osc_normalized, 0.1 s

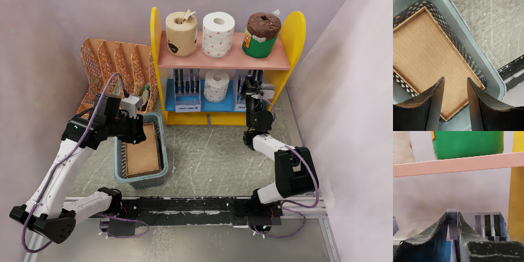R 431 -245 336, 87 2 50, 8 -99 -9, 13. L 209 172 262, 49 -46 -74, -45 -86 23, 30. Camera -178 -8 951, 51 -3 -86, -1 -100 3

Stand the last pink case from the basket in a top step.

[0.044, -0.005, -0.028, -0.004, 0.012, -0.002, 1.00, 0.004, 0.020, -0.003, 0.039, 0.033, 0.046, 0.33]
